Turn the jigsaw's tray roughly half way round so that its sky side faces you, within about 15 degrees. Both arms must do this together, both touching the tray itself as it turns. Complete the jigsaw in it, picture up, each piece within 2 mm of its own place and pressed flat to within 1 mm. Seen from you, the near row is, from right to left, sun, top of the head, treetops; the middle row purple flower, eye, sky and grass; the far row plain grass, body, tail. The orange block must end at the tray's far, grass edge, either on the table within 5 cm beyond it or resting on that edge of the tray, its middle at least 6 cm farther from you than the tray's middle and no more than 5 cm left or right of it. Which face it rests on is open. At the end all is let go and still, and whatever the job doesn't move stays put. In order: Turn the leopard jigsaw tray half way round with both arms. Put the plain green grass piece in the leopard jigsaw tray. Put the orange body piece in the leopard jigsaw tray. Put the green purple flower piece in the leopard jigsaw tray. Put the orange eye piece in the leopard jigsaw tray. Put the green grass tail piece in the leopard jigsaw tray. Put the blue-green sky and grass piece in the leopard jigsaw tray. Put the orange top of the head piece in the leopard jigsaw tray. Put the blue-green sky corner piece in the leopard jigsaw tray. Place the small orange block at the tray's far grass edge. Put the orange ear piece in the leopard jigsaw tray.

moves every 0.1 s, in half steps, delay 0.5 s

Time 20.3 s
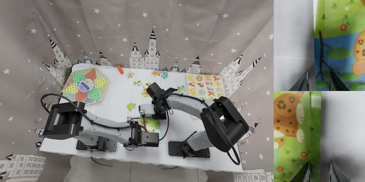C561 R520705321486599501493498600026 L495705287500598518600499506026

R509462487 L501458506
R511480485 L497474506
R509490487 L499484506
R505490491 L505486506
R504490496 L509486505504500496500
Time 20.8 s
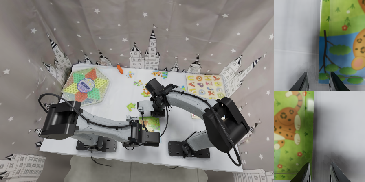C561 R516698324481598502492497600026 L494699288498598518600501508026

R504490496 L511486505503500494500
R502490498 L511486505503500494500
R500492500 L508490503
R500494500 L504496502
R500498500
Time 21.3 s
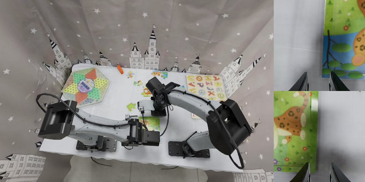C561 R517697322483599499492499600026 L492698288495598519600503508026

hold
hold
hold
R481492512502488496500 L498480502
R464484522503476492500 L494460503
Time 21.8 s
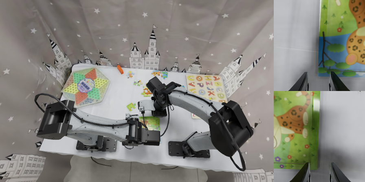C561 R518695322483598500492499600026 L494696288498598520600501508026

R420486548504460483520 L466422523496504500500
R391500561505446473520 L434394543494506503500
R390514563505444471520 L365416579488512505505
R407520557507446471509 L311450599483522512505
R449534535507452473505 L285486601477530516514
R474548499499446472500 L290502593474544521512
R499554492500458478500 L325508579469558513515
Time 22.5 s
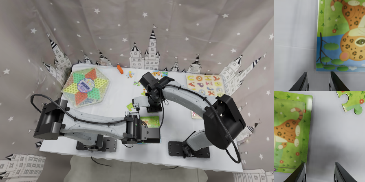C561 R505691329486599500476497597045 L492685293502598520599496511026

R510552499500468482500 L336502590470558503509
R512538501501478488500 L352494593477556494509
R510534499501484490500 L369488595487556489505
R510532497499490492500 L400492582495554488500
R510530495499494492500 L436498567501552490500
